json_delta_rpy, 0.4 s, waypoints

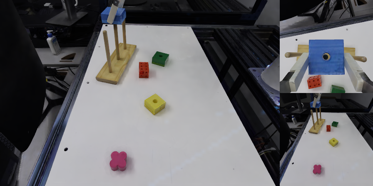R 640 -136 205, 42 -9 -91, -20 -98 0, 69. Camera 563 449 416, -2 -69 -72, -100 1 3

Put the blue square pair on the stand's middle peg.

{"arm": {"position": {"x": -4.9, "y": 0.2, "z": -112.0}, "rotation": {"roll": 0.3, "pitch": 0.0, "yaw": 0.1}, "grip": 0.38}}
